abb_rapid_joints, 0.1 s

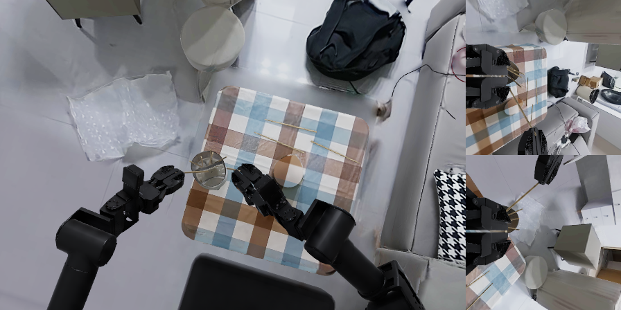R joints -40 -10 55 -106 -49 60 -17, 430 205 355, 42 68 -60, 84 -54 -3, 3. L joints 41 49 40 -124 68 47 -14, 376 380 347, 67 -38 -64, -25 -93 28, 3. Camera 289 194 1520, 15 4 -99, 28 -96 1
T_ROB_R: MoveAbsJ [-39.8,-9.9,55.0,-106.0,-49.4,60.2,-16.6], vmax, fine, tool0;
T_ROB_R: g_MoveTo 3.3;
T_ROB_L: MoveAbsJ [41.3,49.1,40.0,-123.6,67.5,47.2,-14.2], vmax, fine, tool0;
T_ROB_L: g_MoveTo 3.3;

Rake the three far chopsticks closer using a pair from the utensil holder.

T_ROB_R: MoveAbsJ [-36.2,-12.4,51.6,-111.5,-50.8,61.9,-21.7], vmax, fine, tool0;
T_ROB_R: g_MoveTo 0.0;
T_ROB_L: MoveAbsJ [39.4,49.0,37.9,-128.5,69.5,48.4,-8.0], vmax, fine, tool0;
T_ROB_L: g_MoveTo 0.0;
